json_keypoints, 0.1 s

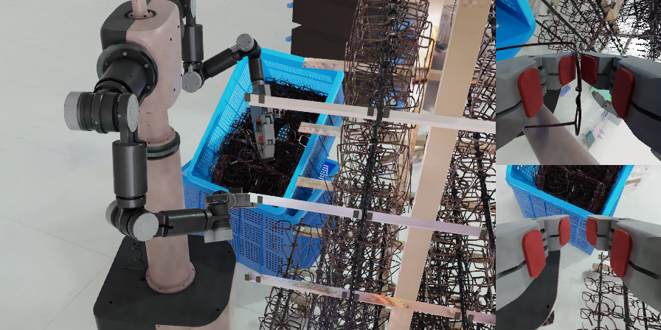R 295 -28 649, 10 77 -63, 99 -4 11, 29. L 361 171 707, 19 -68 -71, 28 -65 70, 10. Camera 448 -1503 1821, -8 82 -56, 100 10 0
{"right": {"points": [282.5, -120.0, 724.5, 270.6, -26.8, 646.0, 318.9, -28.8, 651.4]}, "left": {"points": [338.1, 252.8, 791.6, 364.9, 161.4, 717.0, 356.4, 180.8, 696.2]}}

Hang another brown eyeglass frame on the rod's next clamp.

{"right": {"points": [279.7, -119.1, 728.5, 267.6, -25.5, 650.9, 313.2, -26.6, 656.1]}, "left": {"points": [334.6, 247.9, 789.4, 360.8, 153.5, 718.6, 353.2, 171.9, 697.2]}}
